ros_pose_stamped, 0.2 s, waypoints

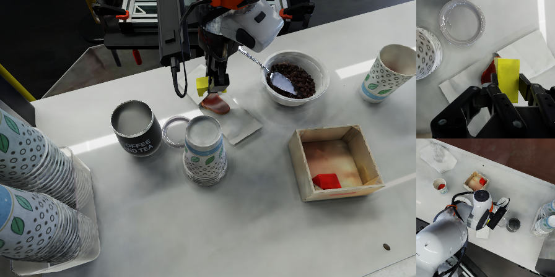R 383 22 89, -5 -11 -99, -99 -12 6, 30. Camera 745 21 532, -46 -1 -89, 0 100 -2
pose: {position: {x: 0.3826, y: 0.0217, z: 0.0895}, orientation: {x: 0.750, y: -0.659, z: 0.019, w: 0.058}}
gripper: {position: 0.0298}

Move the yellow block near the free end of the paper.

pose: {position: {x: 0.4349, y: 0.0612, z: 0.0987}, orientation: {x: 0.846, y: -0.520, z: 0.062, w: 0.095}}
gripper: {position: 0.0121}
